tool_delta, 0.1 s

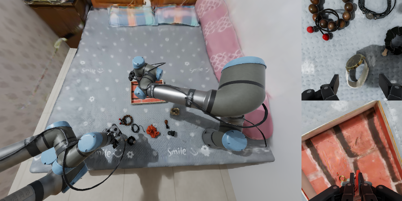R -58 700 388, 1 100 0, 33 0 94, 10. L -253 706 -38, 0 100 0, 67 0 -74, 76. Camera 766, 2 94 35, 100 -2 0

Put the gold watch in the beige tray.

R500498516500500499490 L499498516500500501501
